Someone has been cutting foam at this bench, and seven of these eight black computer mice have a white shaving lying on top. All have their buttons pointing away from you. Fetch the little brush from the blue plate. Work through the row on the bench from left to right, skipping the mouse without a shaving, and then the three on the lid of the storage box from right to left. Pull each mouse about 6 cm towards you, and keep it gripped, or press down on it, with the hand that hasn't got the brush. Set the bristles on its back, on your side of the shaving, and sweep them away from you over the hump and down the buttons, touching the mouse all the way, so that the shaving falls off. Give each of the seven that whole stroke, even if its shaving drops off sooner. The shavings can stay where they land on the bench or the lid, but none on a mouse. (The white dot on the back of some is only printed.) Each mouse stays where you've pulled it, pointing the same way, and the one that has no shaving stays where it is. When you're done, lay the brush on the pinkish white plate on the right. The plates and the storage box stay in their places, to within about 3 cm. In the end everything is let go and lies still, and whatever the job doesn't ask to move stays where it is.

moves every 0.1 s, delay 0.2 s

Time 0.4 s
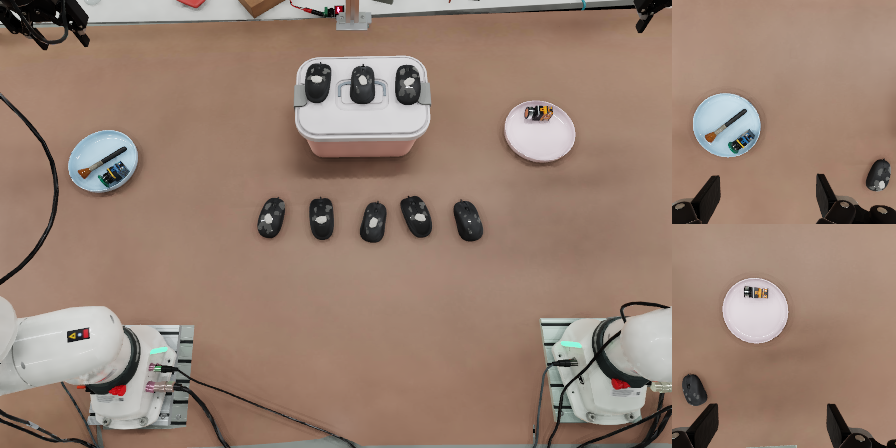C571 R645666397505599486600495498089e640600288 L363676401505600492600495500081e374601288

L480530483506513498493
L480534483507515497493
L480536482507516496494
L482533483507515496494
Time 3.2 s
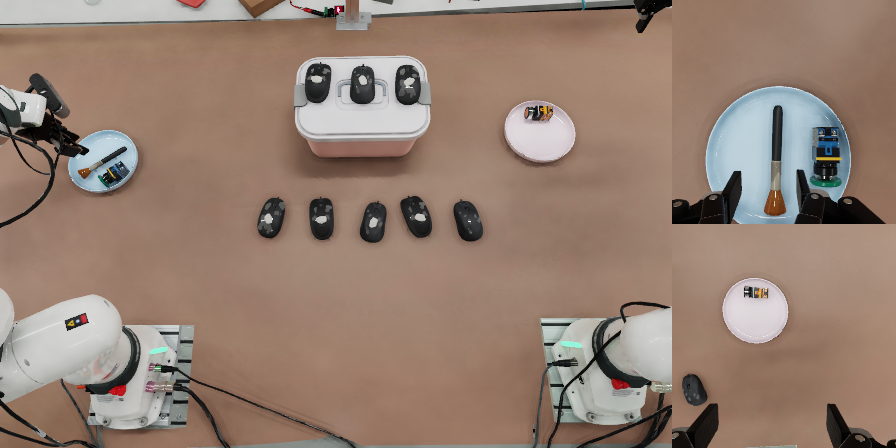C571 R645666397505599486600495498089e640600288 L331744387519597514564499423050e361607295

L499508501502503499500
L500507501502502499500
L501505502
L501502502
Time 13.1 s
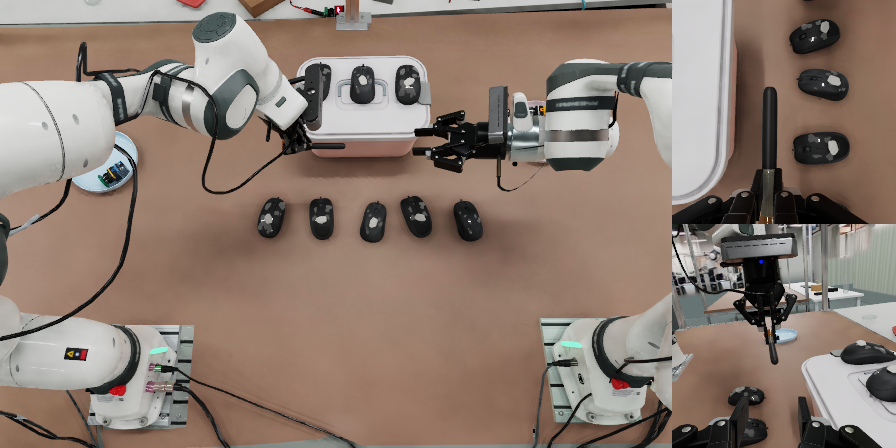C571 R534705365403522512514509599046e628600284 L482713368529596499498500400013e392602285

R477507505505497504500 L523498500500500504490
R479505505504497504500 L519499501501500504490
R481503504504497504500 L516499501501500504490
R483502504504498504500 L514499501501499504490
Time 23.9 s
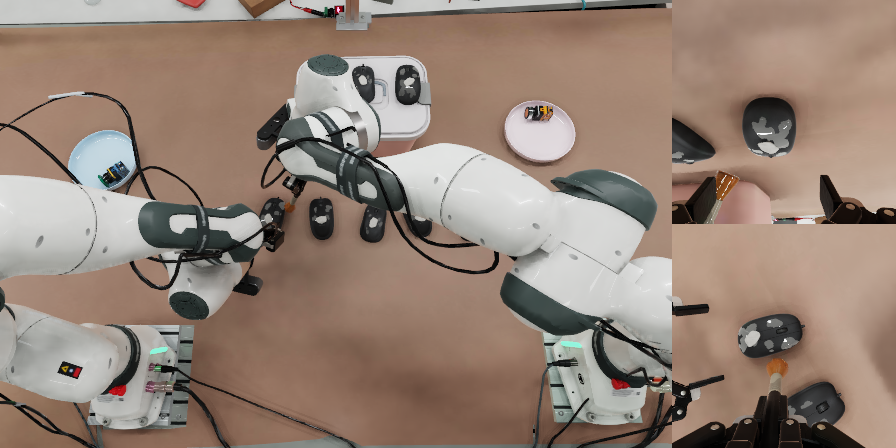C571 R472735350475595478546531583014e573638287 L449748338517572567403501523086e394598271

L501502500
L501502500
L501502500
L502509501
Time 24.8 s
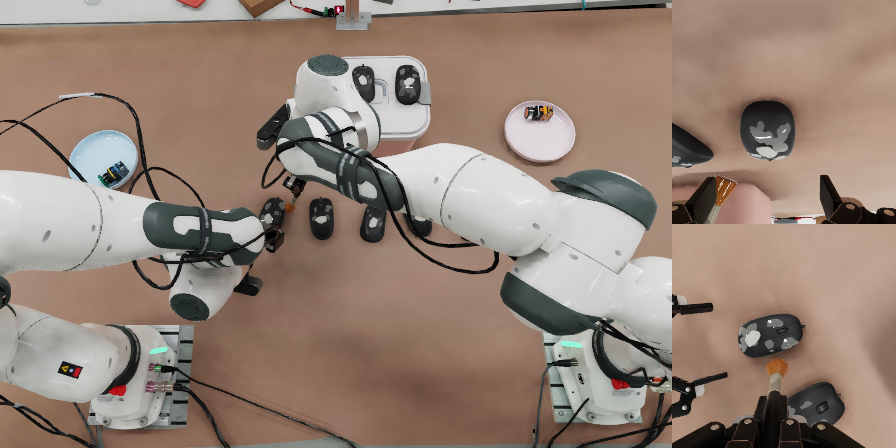C571 R472735350475595478545531584014e573638287 L449752338517571569403500524086e396600277

L508537507
L506530508
L503520508
L501513508
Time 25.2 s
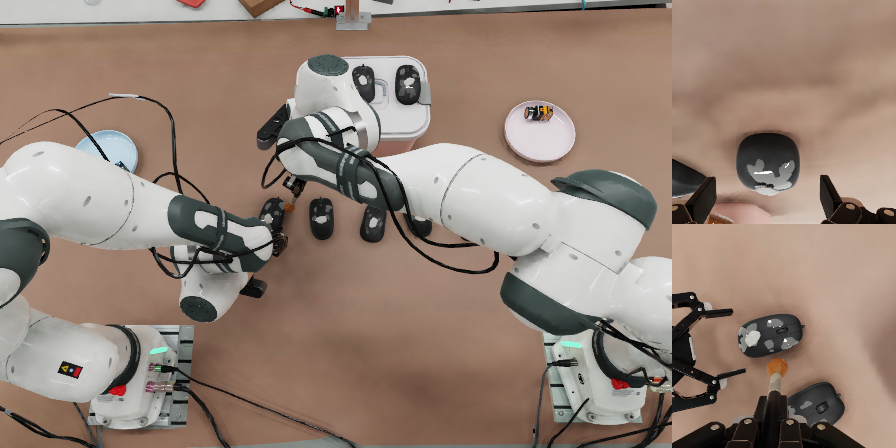C571 R472735350475595478545531584014e573638287 L450762339517572567403500524086e399604288

L500508507
L500506506
L499505505
L499505505
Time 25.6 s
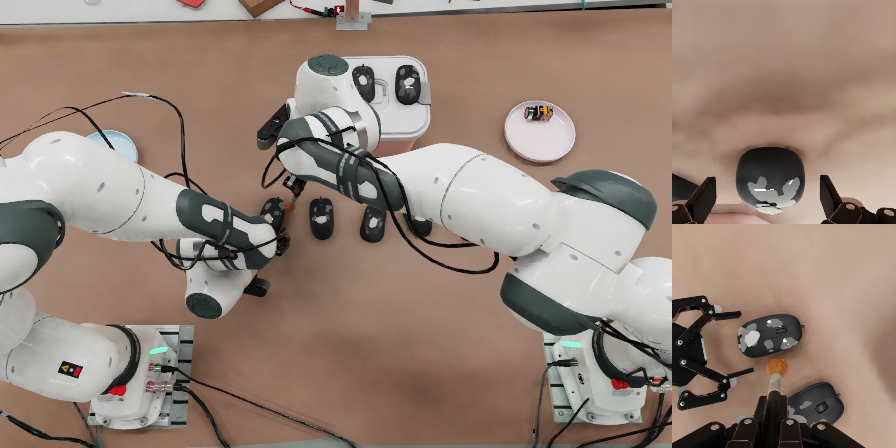C571 R472735350476595479545531584014e573638287 L451764339517572567403501524086e400607293

L499505505
L499505505
L499506504500500501460
L500507502500501501460
L500505501500501501460
L501503499500501501460
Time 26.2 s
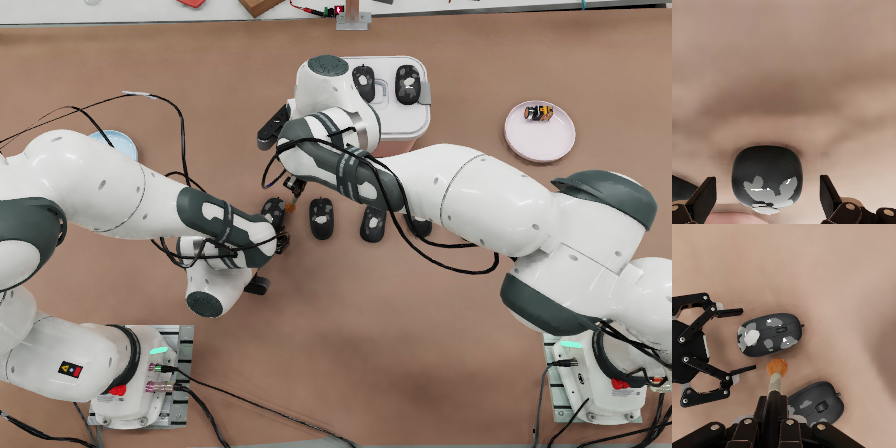C571 R472735350476595479545531584014e573638287 L450764341517572567403501523070e400607293

R497498496499500500490 L501501498500501501460
R493497492498500501490 L501501498500501501460
R487495483494500502490 L501501494500501501460
R481494476491500502490 L501500489
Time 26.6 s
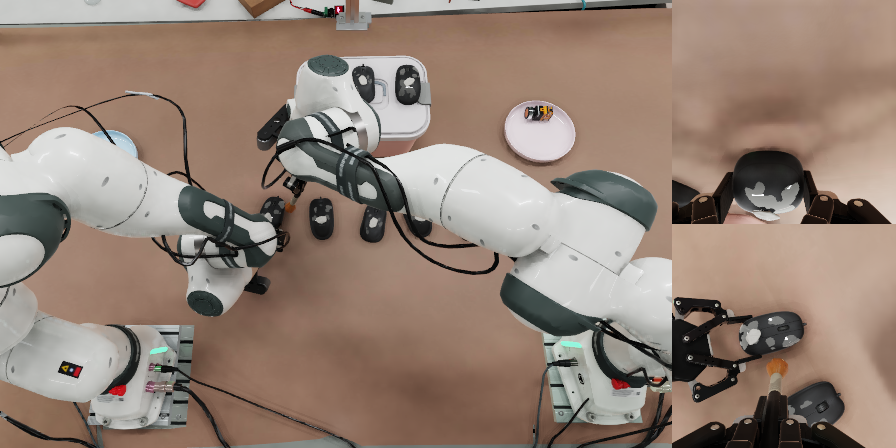C571 R472735350475594478545531584014e573638287 L450765341517572567403500524060e401608294

R474496470488500503490 L500501479
R468498467486501503490 L498501471
R467502470486502503490 L496501462
R468506474487502503490 L493501455
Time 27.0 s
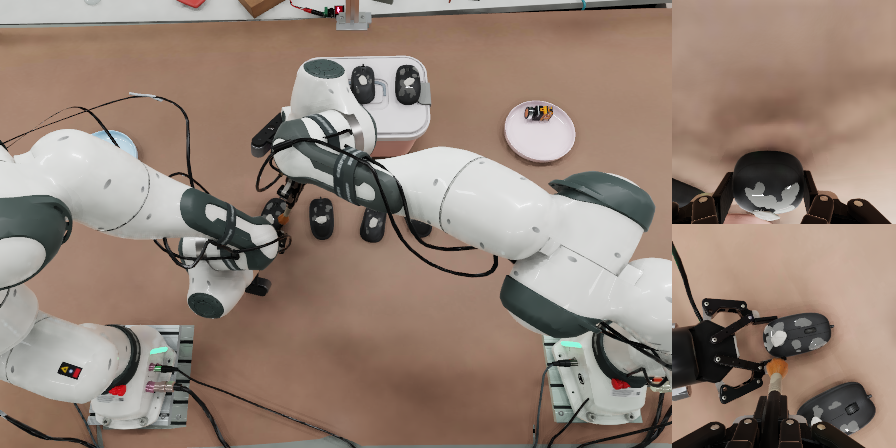C571 R466733340473591468543541581014e573640287 L452765339518571568403500526060e401608294

R473506481489502502490 L491501455
R500500500500500500490 L500500500500500500490
R500500500500500500490 L500500500
R502496504 L497499512
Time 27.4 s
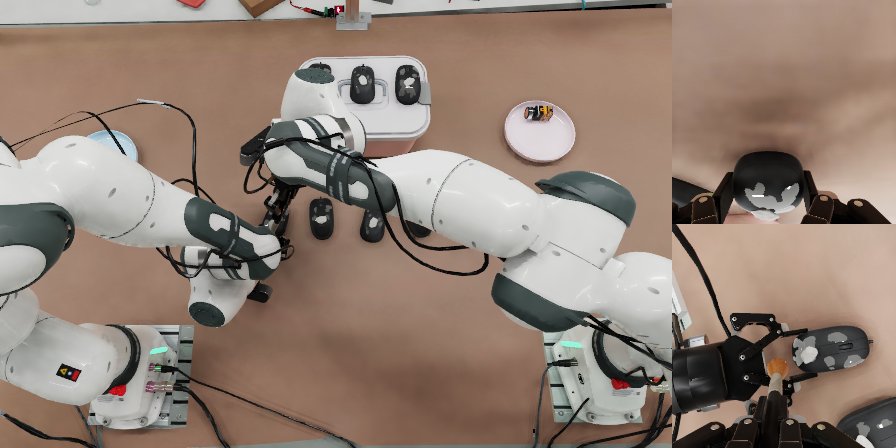C571 R461735333471587460542549576014e571643289 L454765335519571568404500527060e403608293

R501495502 L495499514
R501496502 L496500510
R501496502 L498500505
R501496501 L498500502
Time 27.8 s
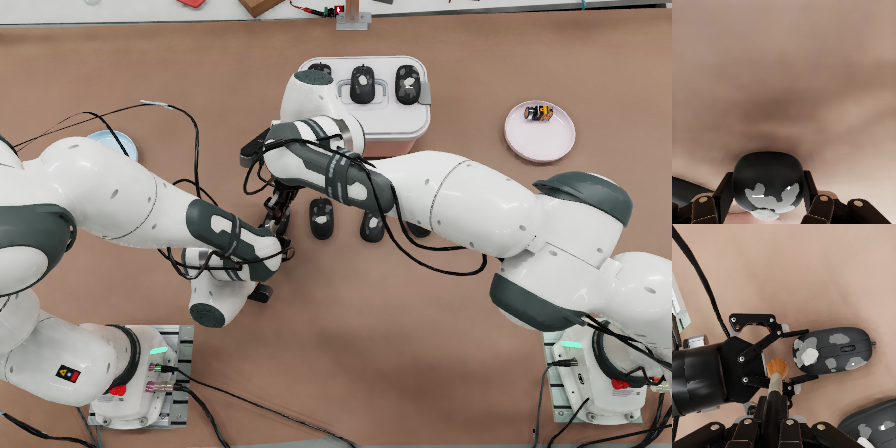C571 R461735334471587461542548577014e571644289 L454765337519570569404500527060e403608293

R501496501 L498499502
R501496501 L498499502
R496495497499501500490 L497499498
R491495493497501500490 L496498493
R488496489495502500490 L495498487498499500490
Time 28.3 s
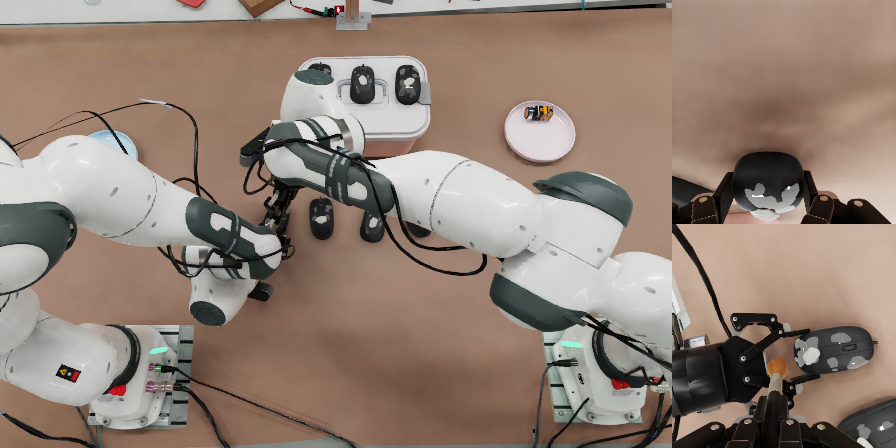C571 R461735335471587461542548577014e571644289 L454765338519570568404500527060e403608293

R484496486494502500490 L494498481
R484496487494502500490 L492498476498498501490
R485496488495501500490 L490498472498497501490
R487496490496501500490 L490498476498497501490
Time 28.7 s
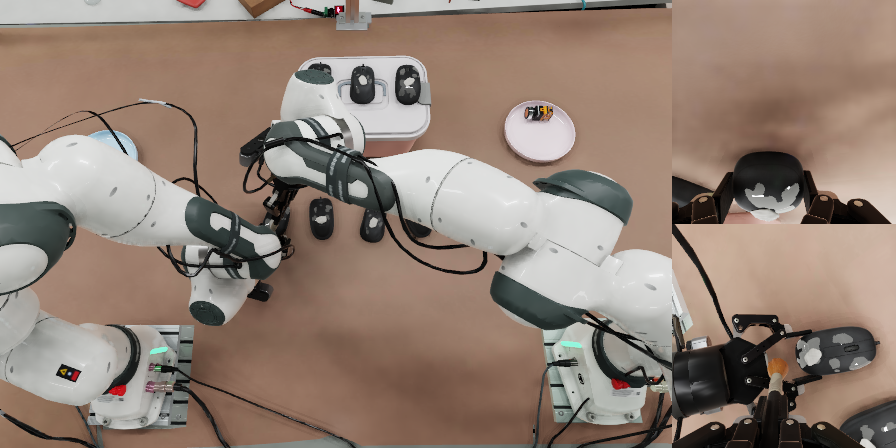C571 R460735333470586460543550575014e571644290 L454765337519571568404500527060e403608293

R489497492497501500490 L489498477498497500490
R490498494497501500490 L488498478498496500490
R491498495497501500490 L487498477498496500490
R492499497 L487498478499496500490
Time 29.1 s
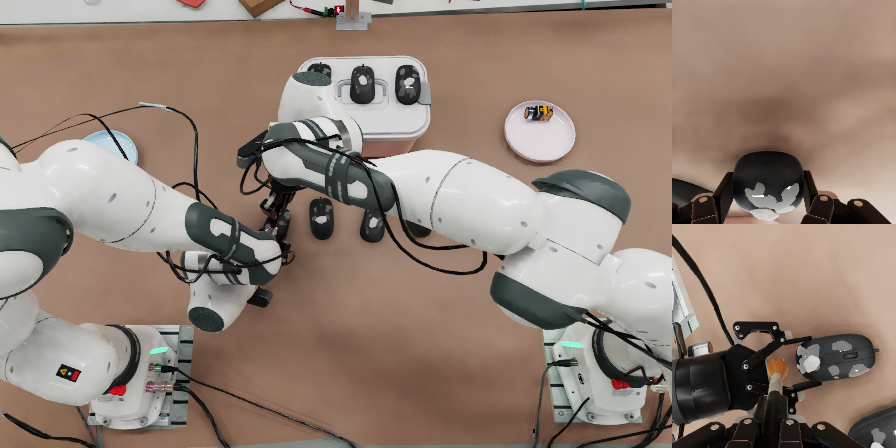C571 R459735332469586459543551574014e571644290 L454765333519572567404500527060e403607292

R493499499 L487498477499496500490
R494499500 L487498477499496501490
R496499500 L487498476499496501490
L487498478499496501490
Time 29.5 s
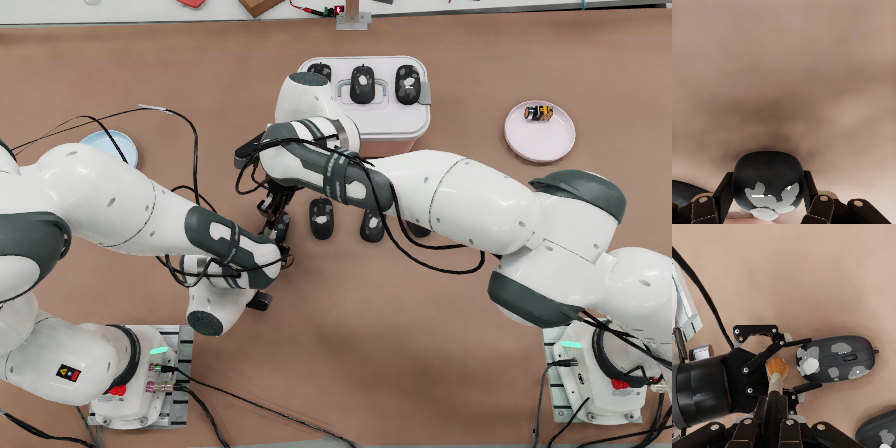C571 R457734331469585457544553573014e571646291 L453765331519572567404500527060e403607291

R501502501 L487498480499497500490
R502503502 L487498482
R502502503 L488498483
R502502503 L488498484
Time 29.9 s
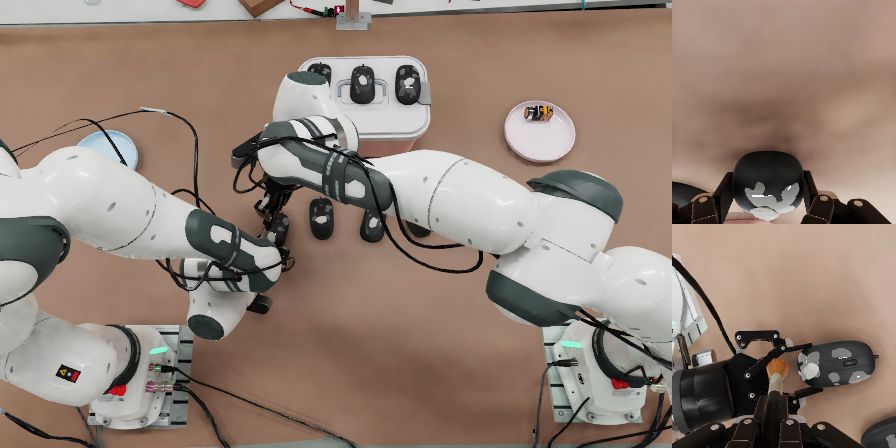C571 R456734330469584456543553573014e570647291 L453765330518572567403500526060e403607290

R502502503 L488498484
R502501502 L488499486
R501501501 L491498490
L494498496
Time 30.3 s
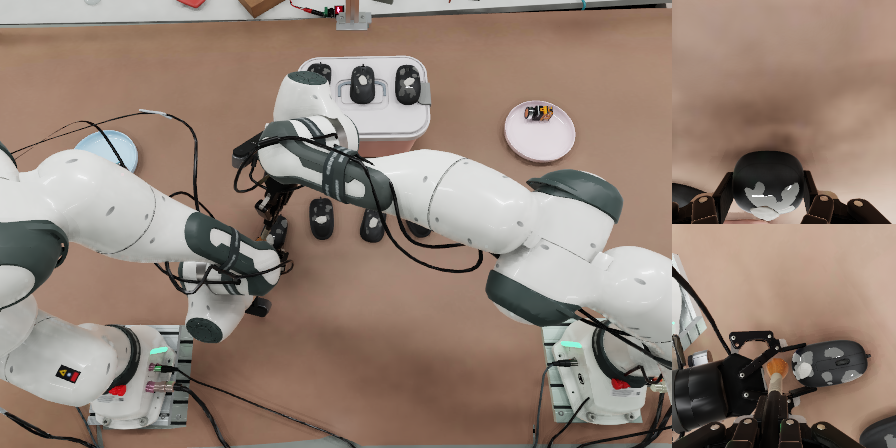C571 R457734331469584456544553572014e570647291 L452765327518573566403501525060e403606289

L497498501
L500498503
L501498504
L501498504
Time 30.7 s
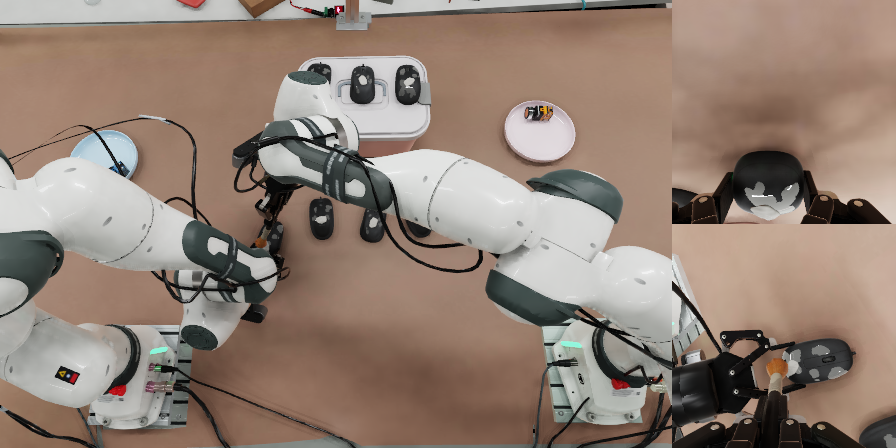C571 R457734331469584456544553572014e570647291 L450765325517573566403501524060e403605287

L501498504
L501498504
L502498504
L502498504
L502498504
L502498504
L502498504
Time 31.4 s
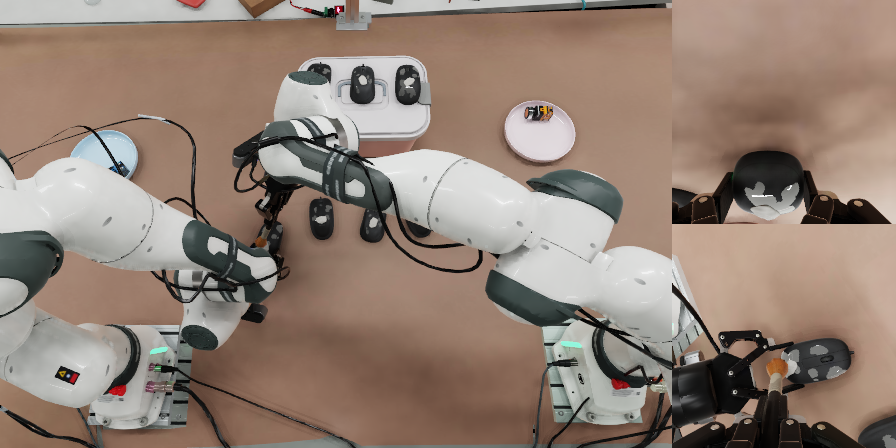C571 R457734331469585457544553573014e570647291 L450765325517573566403501524060e403605287

L502498504
R498504492 L502498504
R495509484 L502499503
R494513481 L502499502
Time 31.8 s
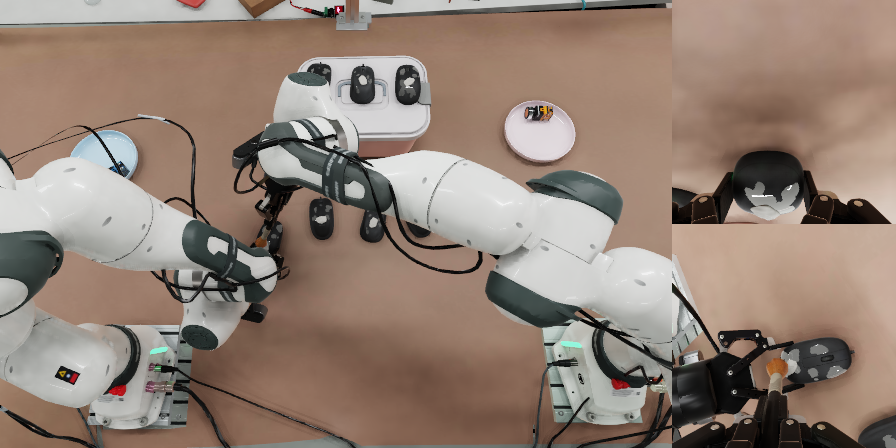C571 R456735331469585457544553573014e570647290 L450765325516573566403501523060e403605287

R494515482
R496515488
R497515494
R498512498
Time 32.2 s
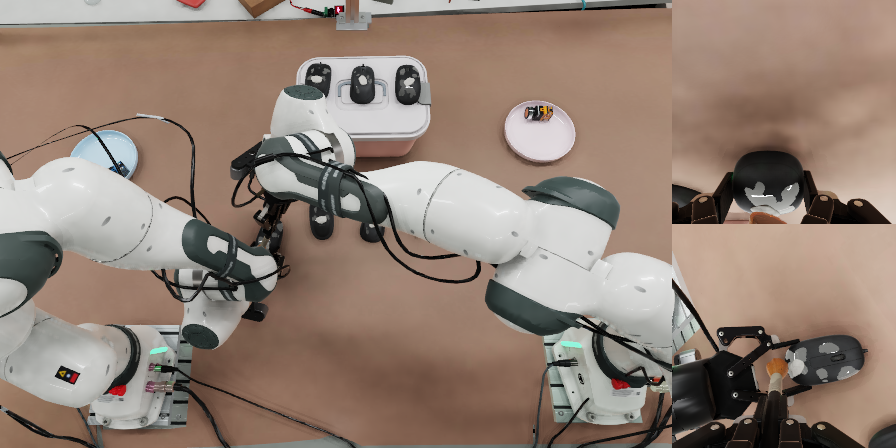C571 R455739326470586458544551574014e569647288 L450764325517573566403501523060e403605287

R497509500
R497506501
R497505502
R498502506499500501490
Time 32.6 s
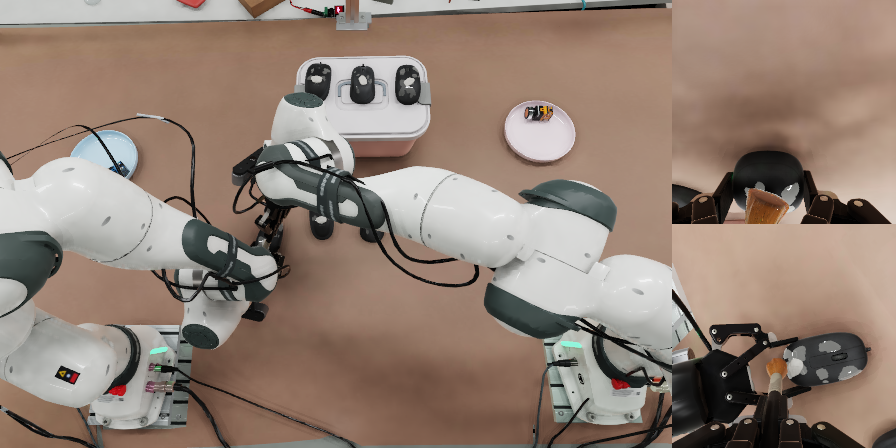C571 R456741325470586458544551574014e569647287 L450764325517573567403501523060e403605287

R499500509
R501499515500500500490
R502498521501500500490
R502499527504500500490 L500501498
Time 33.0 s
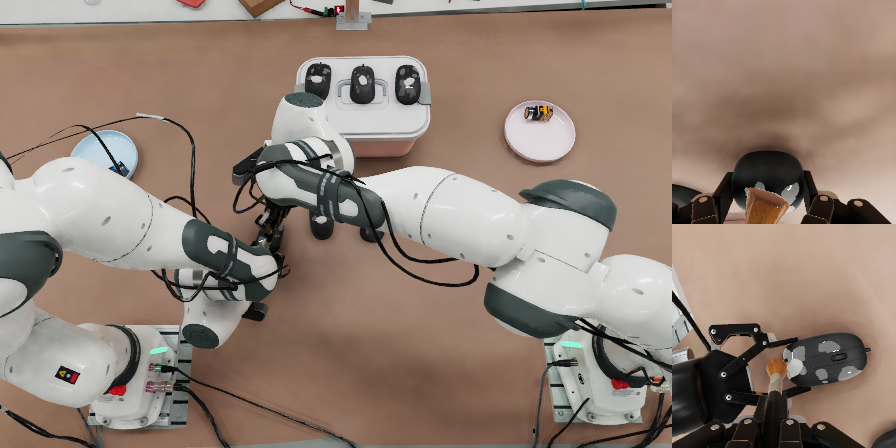C571 R456741326470586458544551574014e569647288 L450764326517573567403501523060e403605287

R504500532507500499490 L500502497
R505505535510500498490 L500502497
R507510536512500497490 L500502497
R509515536514500496490 L500502497
